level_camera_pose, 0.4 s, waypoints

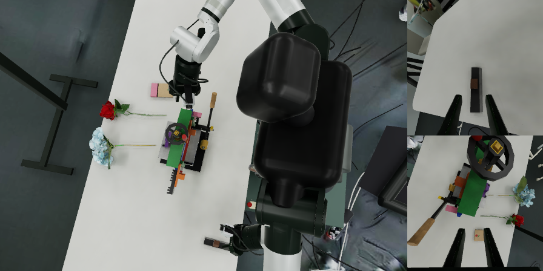R -77 969 370, -17 91 -39, -97 -22 -10, 30. L 101 1171 -180, -69 70 -21, 21 47 86, 40. Camera 1250, 0 97 22, 100 0 0
R481742342483591461403478490030 L525793205431570479521547586040

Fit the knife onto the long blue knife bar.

R481742342483591461403478490032 L516803202431569479521547585038
